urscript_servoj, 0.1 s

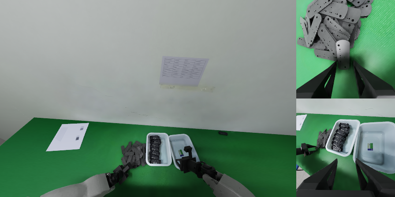R joints 16 -47 27 116 -61 -31 -19, 400 -170 230, 55 39 -74, 28 -92 -27, 51. L joints 22 52 -83 -86 38 16 -13, 387 228 20, 46 -24 -85, -75 -63 -23, 46. Torso joints -63. Base. Camera 155 60 985, 76 -1 -65, 0 -100 2
servoj([0.2787, -0.8128, 0.4703, 2.0276, -1.0576, -0.5416, -0.3262]) # right
rq_move(112) # right
servoj([0.3819, 0.9035, -1.4572, -1.5033, 0.6550, 0.2791, -0.2208]) # left
rq_move(125) # left
set_torso([-0.063])
set_base([0.000, 0.000, 0.0000])

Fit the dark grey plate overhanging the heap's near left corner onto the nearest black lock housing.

rq_move(113) # right
servoj([0.3819, 0.8973, -1.4572, -1.4984, 0.6550, 0.2791, -0.2317]) # left
rq_move(124) # left
set_base([0.000, 0.000, -0.0004])
